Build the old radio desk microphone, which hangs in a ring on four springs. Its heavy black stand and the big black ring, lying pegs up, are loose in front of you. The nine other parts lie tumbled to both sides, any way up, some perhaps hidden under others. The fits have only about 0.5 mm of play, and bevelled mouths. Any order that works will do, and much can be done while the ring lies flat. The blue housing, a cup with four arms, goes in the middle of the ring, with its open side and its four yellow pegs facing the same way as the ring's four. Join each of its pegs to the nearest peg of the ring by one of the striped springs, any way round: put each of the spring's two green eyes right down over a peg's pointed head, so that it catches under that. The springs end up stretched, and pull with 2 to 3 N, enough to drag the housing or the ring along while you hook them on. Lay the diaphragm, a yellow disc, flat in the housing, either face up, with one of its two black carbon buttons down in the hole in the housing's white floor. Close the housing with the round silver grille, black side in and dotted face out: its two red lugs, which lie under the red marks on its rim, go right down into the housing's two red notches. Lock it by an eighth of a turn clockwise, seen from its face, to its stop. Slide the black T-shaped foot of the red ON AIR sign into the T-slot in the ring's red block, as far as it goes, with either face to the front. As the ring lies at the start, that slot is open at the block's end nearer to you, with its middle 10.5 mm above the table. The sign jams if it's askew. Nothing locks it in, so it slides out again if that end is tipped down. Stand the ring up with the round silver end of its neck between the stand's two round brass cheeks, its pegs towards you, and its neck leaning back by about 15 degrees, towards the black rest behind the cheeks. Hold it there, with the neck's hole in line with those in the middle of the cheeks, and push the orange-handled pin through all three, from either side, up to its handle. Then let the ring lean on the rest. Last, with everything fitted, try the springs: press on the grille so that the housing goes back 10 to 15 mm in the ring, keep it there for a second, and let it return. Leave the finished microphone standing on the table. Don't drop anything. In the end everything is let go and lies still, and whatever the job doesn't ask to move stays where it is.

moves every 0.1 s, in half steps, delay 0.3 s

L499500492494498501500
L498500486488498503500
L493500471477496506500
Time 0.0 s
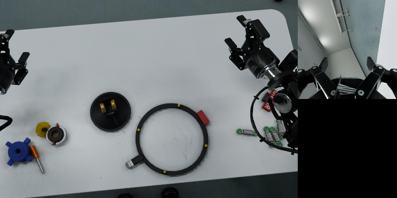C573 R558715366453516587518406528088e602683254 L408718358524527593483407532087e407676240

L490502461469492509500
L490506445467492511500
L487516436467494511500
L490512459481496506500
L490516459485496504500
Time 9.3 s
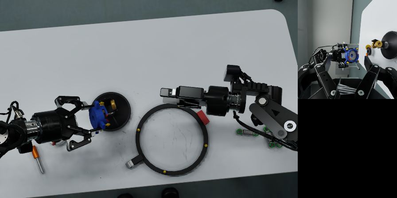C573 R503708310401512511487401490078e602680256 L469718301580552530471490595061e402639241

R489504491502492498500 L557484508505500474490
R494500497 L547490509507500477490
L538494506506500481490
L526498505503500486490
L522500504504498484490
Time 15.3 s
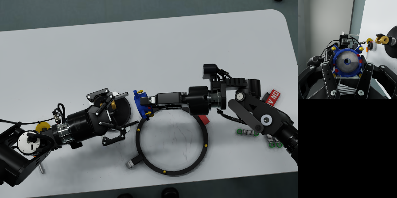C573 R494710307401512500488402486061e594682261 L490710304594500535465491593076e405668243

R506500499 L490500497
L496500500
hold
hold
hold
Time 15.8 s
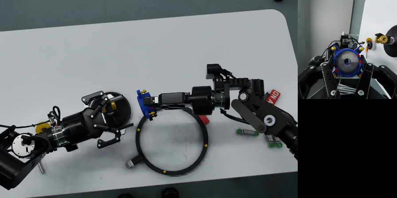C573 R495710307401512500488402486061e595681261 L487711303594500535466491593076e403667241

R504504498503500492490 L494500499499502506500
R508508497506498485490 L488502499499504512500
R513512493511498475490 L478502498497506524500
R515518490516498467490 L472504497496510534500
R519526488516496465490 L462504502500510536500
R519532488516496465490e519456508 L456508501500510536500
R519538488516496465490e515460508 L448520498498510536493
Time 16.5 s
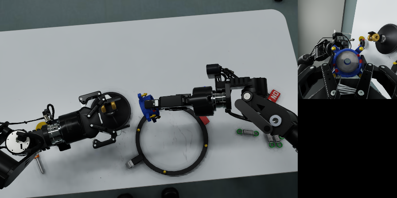C573 R498714305405530501471407479061e598677261 L484713302594516530471489595076e402662241

R521540488518496466490 L444528498498510534493
R519542488516498465490 L438536499498510536490
R520544486516496465490 L439530504500512536494
R509522491510496481490 L469506509504510521500
R511524493510498481490 L473508507502510520494
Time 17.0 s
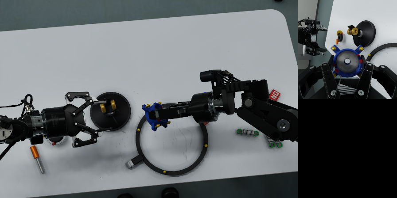C573 R504726302421561505441427465061e602669262 L467722300585549520485485598067e404648244

R517538492513498469490 L454530499497512530494
R509524491508498481490 L468516503500508520500
R505522490508496481490 L469514505500510520494
R515538488513496469490 L450530499497512530494
R505522488508496481490 L468518501498508520500
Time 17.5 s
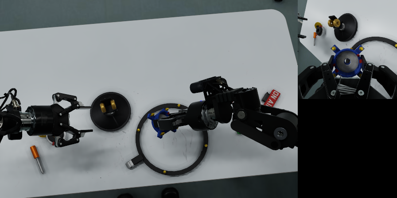C573 R508734300435576510428444458061e601667264 L458728300574566515495483598059e413638251

R503524488508496483490 L470518501498510520494
R515538490513498471490 L450532499495512530494
R505526487508496481490e478478522 L466522500496508522500
R501526488508496481490e469474527 L468522501498508520494
R515538496515496469490 L448532498497510530494
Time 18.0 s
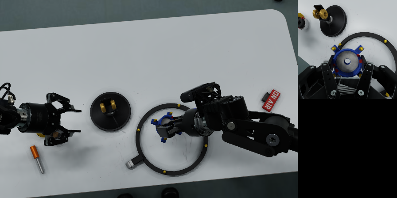C573 R512742297453587516419466452061e597666267 L446735300558581509505485599050e420635255

R503526488510496481490 L462524498498506522500
R501532488508496481490e446466532 L466524498498506522494
R513550491513496469490e402432550 L446534496497510530495
R508552497513494473490 L444536498496512534494
R498542504510494485490 L454534497497510532500
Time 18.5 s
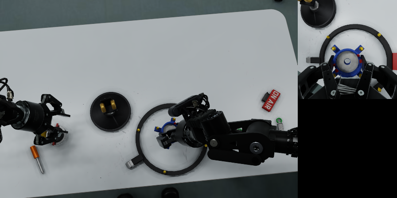C573 R515752294473593523414487450061e587663273 L435741299540592504515490598041e425636258

R500536498505498492490e459500510 L474524497498506522500
R500522496e467488509 L480522498498506520500
R498510502 L478524496498506520500
R498508504 L483522494498506518500
R498508502 L485518494496506516500
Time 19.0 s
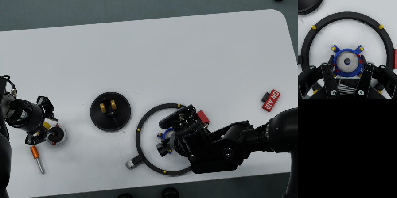C573 R516761294482594528415499447061e574658278 L426748299520598500522495597037e430638260

R498506500e471476505 L492510495497504508500
Re465468506 L492508497499502508500
R499496506 L488510499499502512500
R500498504 L490512497499504512500
L490512497499504512500
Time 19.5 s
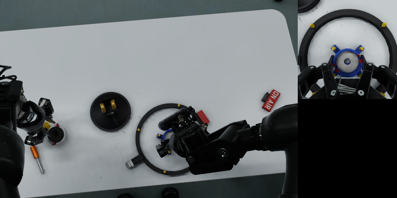C573 R516762294482594527415499448061e570656279 L423751299509600499526499597037e435640262

Re475478503 L488512497497504510500
Re475478503 L494508495497502506500
R497496506 L496502498
hold
hold
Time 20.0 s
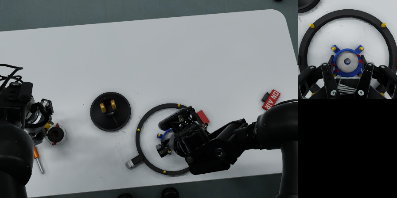C573 R516762294482594528415499447061e567653279 L421754299501600498528502596037e437641263

hold
hold
hold
hold
hold
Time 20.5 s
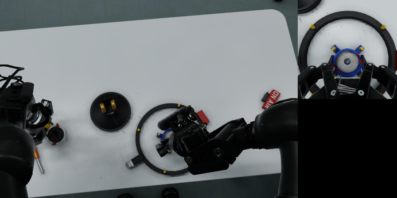C573 R516762294482594528415499447061e566652279 L421754298500600497528502596037e438641263

hold
R500502500500500502514 L490502503504496502500
R500502500500500502511 L481504506508492503500
R504484498500500500509 L483512504510492501500
R504468498e492458499 L486518502508492501500
R520452500e504438496 L494522497504494502500
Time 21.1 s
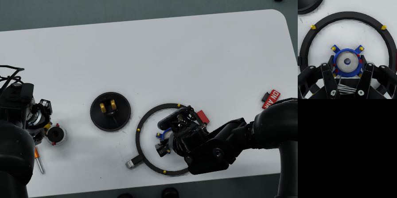C573 R516761294481594528415499447071e566649279 L419754299499600501525499597037e437642263

R538444506 L500522496
R538456506 L505516494
R548472507 L504508496498500498463
R564484507e532462487 L504504500500500498463
R576486508e536462486 L504502502500500498477
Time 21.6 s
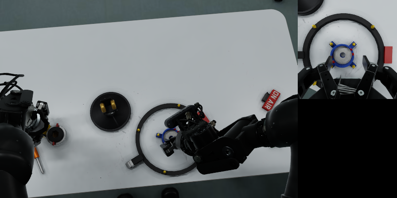C573 R522752294481594528415499447071e569640278 L418758299497600504522497597037e437643263

R545488509 L502502500500500498490
R546490507 L500494500500500498490
R560492504 L498486502500500500490
R576492506 L498478502
R548494505 L498484504e487486495
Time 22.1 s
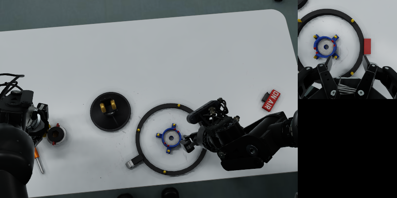C573 R535749296481594528416499446071e578633275 L418758299498600504522497597011e436643263

R548496505 L496478504e485482492
R552498504 L494472503
R556498504 L496472504
R544498505 L498478502
R528498503 L498484502
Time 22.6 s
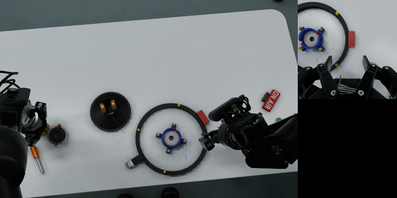C573 R550748297481594528416499447071e586630271 L417753299497600504522497597011e435639262

R522502502 L498492502
R520506502
R522508500
R518508498
R516506500
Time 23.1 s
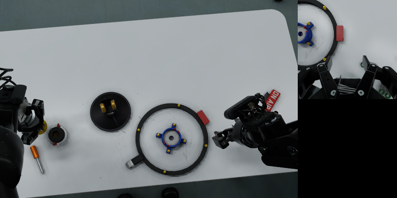C573 R558748298481594528415499447071e591629269 L417750300498600504522497597011e435636261

R514506499
R514506499
R512504499
R506502499
hold
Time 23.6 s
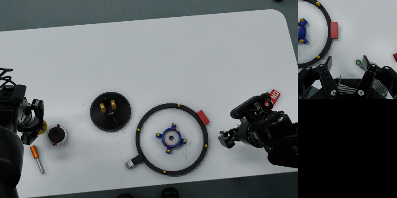C573 R562749299481594528415499447071e593630268 L417750300498600504522497597011e435636261

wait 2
L510478499499498494490
L520456498499496490490
L540430504501492486490
L558416502500490482490
L568438503502492482490
